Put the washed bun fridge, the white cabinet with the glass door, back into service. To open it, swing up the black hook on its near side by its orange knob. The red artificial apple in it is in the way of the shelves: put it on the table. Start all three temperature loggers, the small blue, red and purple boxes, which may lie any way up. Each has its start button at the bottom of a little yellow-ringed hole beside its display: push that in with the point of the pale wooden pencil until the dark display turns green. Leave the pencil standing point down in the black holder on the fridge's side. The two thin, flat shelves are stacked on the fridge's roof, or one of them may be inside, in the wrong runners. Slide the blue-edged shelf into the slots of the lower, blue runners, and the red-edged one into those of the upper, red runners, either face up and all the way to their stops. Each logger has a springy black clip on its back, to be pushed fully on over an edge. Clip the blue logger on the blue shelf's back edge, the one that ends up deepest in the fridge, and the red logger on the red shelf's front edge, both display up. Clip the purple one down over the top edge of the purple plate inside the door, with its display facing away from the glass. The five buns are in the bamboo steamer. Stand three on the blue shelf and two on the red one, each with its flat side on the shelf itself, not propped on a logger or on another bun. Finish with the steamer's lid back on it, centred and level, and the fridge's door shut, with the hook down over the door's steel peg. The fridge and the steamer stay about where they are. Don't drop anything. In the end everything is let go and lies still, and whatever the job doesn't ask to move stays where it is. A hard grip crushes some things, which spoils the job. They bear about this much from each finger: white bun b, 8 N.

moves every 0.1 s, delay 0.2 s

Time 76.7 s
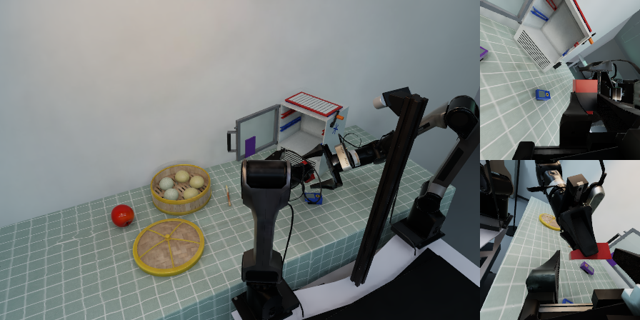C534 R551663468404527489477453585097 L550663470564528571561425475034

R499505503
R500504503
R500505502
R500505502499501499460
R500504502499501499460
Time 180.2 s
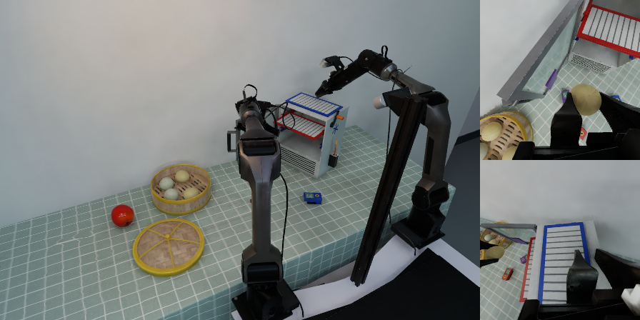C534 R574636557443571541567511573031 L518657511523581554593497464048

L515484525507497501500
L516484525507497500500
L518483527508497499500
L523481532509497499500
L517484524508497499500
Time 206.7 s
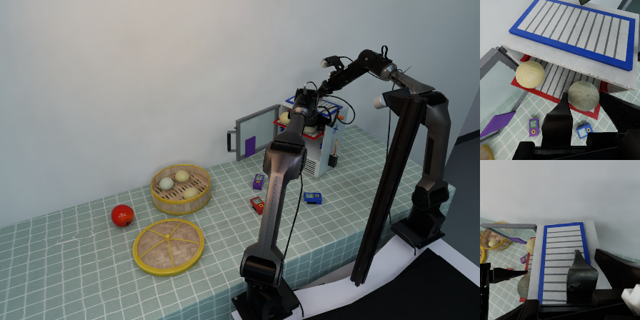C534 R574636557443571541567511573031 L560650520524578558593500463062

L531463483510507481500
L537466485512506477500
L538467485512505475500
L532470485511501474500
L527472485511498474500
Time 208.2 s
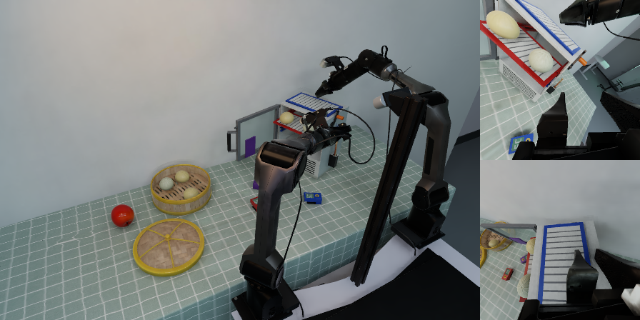C534 R574636557443571541567511573031 L576649499543539581581445483069

L486522490500488496500
L483521490499488498500
L480523489499488500500
L477530486498487502500
L480524489498490503500
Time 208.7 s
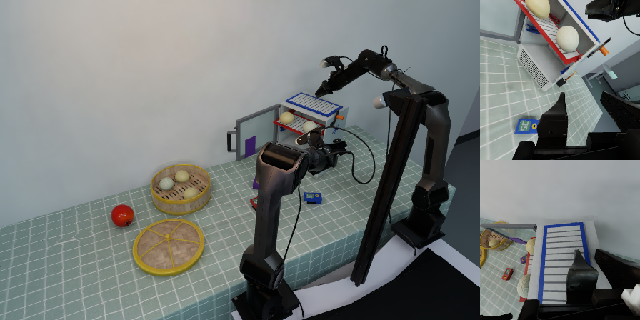C534 R574636557443571541567511573031 L571661493531541586581441499069

L479523489498490505500
L476526487498490506500
L473532484497488508500
L477527487497490507500
L476525486497491508500
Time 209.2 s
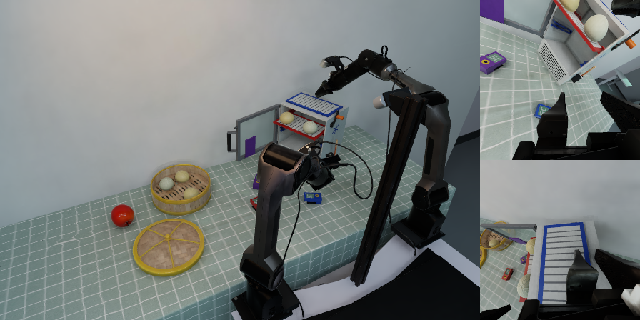C534 R574636557443571541567511573031 L563672486518546587583445512069

L472526484497491510500
L469529481497490512500
L473524484498491510500
L472522483498491511500
L470521481497491512500
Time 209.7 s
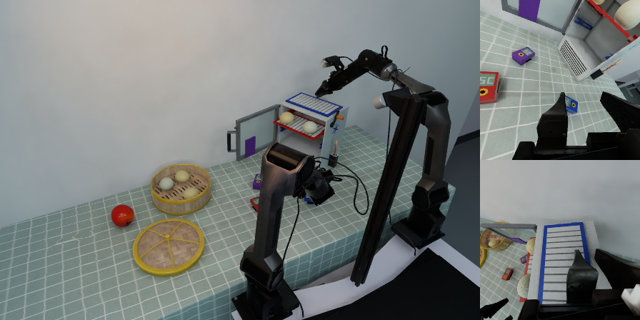C534 R574636557443571541567511573031 L554683479503552586586455524069

L466524477496491514500
L471519482497493512500
L469517481498493513500
L467515479498492514500
L463516475497491516500
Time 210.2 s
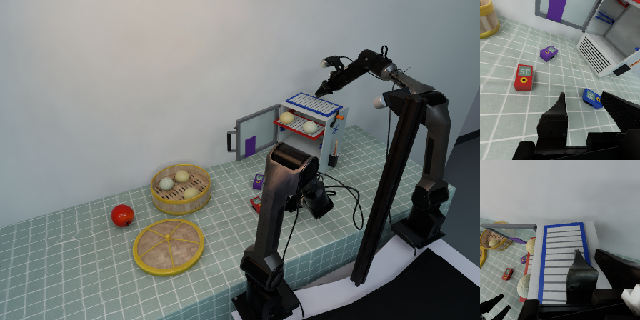C534 R574636557443571541567511573031 L544690471488555583589468534069

L460514474497491518500
L461511475497492518500
L465508479498494517500
L472506483498495514500
L476506492499496511500
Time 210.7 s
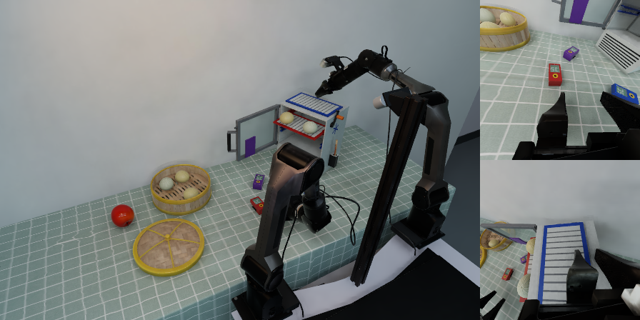C534 R574636557443571541567511573031 L532695461469554578589488544069

L479506499499497508500
L481506502500498506500
L483504504500498505500
L486504504500498505500
L486503504501498505500
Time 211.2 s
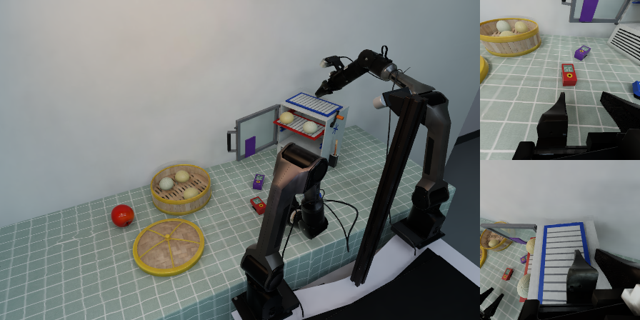C534 R574636557443571541567511573031 L526698460463553577589496546069

L487503504501498504500
L487502504501499504500
L489501503501499504500
L492500501501499503500
L493499500501499503500
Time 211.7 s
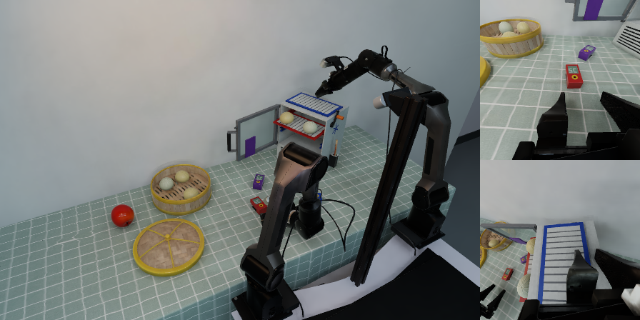C534 R574636557443571541567511573031 L523700462461552576588499547069

L493499500
L493499500
L493499500
L494499499
L496499499
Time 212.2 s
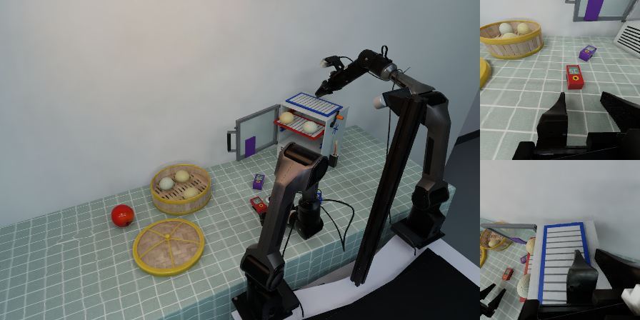C534 R574636557443571541567511573031 L522700462460551576588499547069

L498500499
hold
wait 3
L497504509500498500500
L494506516500497500500
L495505516
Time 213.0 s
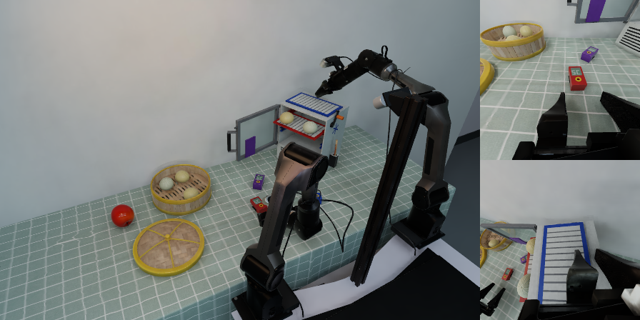C534 R574636557443571541567511573031 L521700462458550576588501548069

L498505516
L498506515
L499506514500500498500
L500504511
L501504509
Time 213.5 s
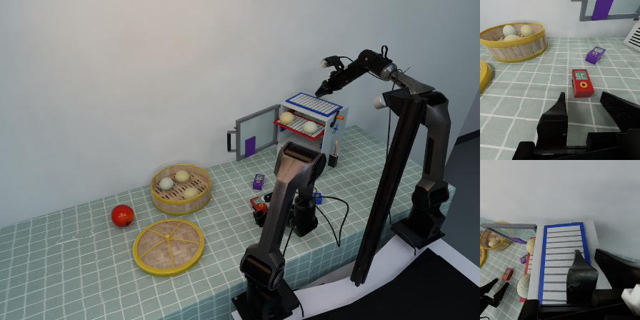C534 R574636557443571541567511573031 L517703467456550575587502550069

L502505509
L501506509
L501506509
L502505508
L503504507
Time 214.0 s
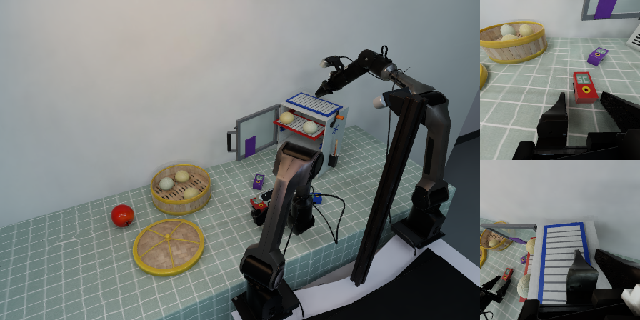C534 R574636557443571541567511573031 L516704470455550575586502550069

L504503505
L504503504
L504502503
L504502503
L504502503500500498460
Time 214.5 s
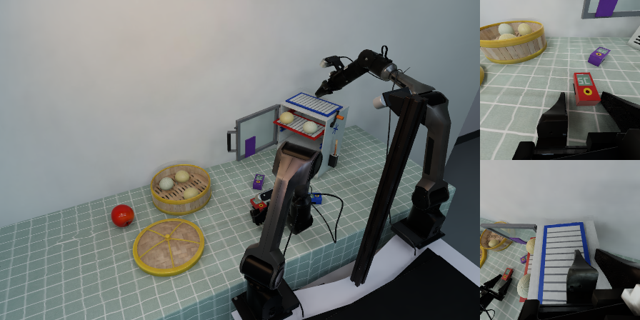C534 R574636557443571541567511573031 L515705471456550575586502550069

L504502503500500498460
L504501502500500498460
L503501501500500499465
L502501500500500499467
L501501500500500499467
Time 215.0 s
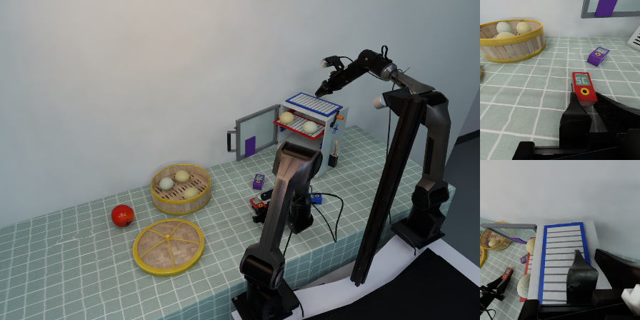C534 R574636557443571541567511573031 L516705471456550575586501550034

L500501500499500500467
hold
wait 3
L503489495
L506476490
L510473497497502496490
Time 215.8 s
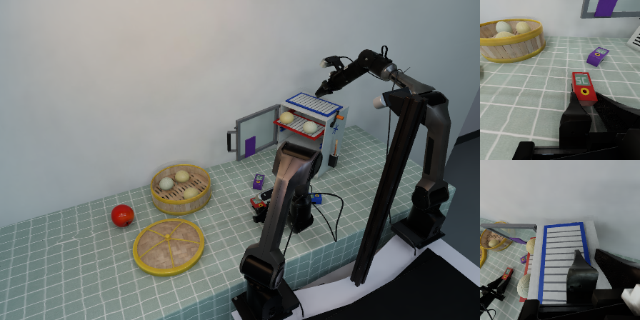C534 R574636557443571541567511573031 L516705472457551574587501550034

L510474505494504493490
L514478517492509490490
L518478526492513489490
L520474531494517490490
L521471532496520491490
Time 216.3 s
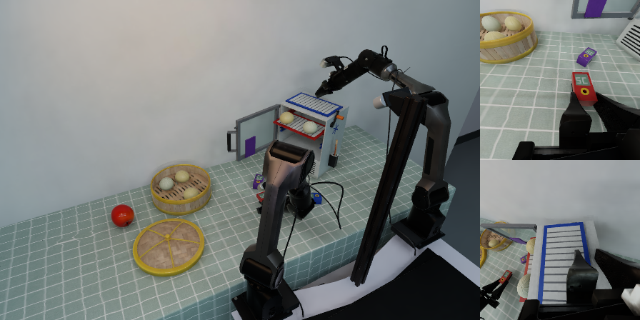C534 R574636557443571541567511573031 L523697475470563571590494543034

L520466532499522492490
L519463532501523494490
L517460531503524496490
L515458530505524498490
L512457528507523499490
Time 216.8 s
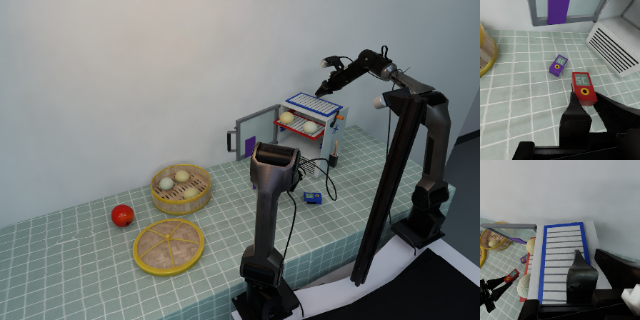C534 R574636557443571541567511573031 L532687488501569572597482515034

L510458527508523500490
L508458525509523501490
L506459523510523502490
L503462521511523503490
L502466519510523503490
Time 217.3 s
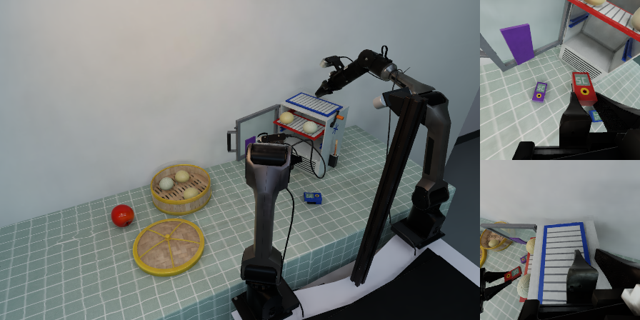C534 R574636557443571541567511573031 L536672499527562573596481481034

L500469518511522504490
L498471516511521504490
L494474515512522505490
L492476513512522505490
L493480513511520505490
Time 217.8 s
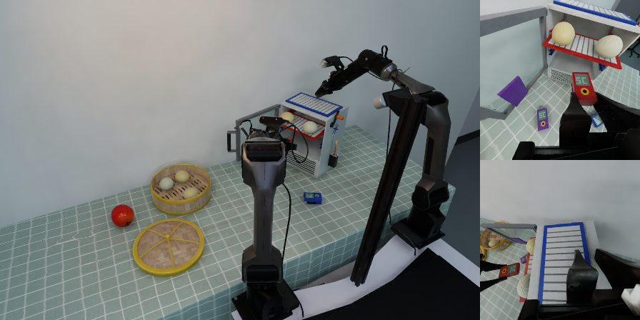C534 R574636557443571541567511573031 L535660507548554570586489450034

L495483514511518505490
L501489512507512503490
L505493509504506502490
L506496508
L508496507
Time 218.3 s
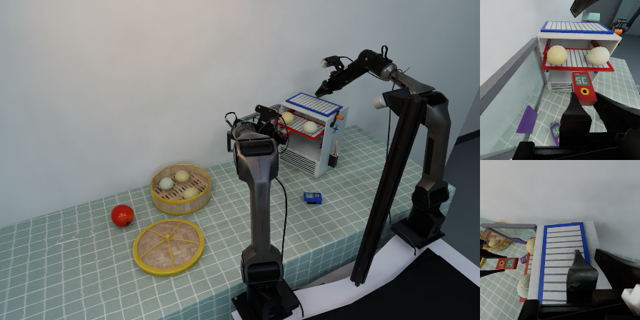C534 R574636557443571541567511573031 L533656513560549564573499432034

L509496507
L508496508
L505496508
L502495507
L500495505
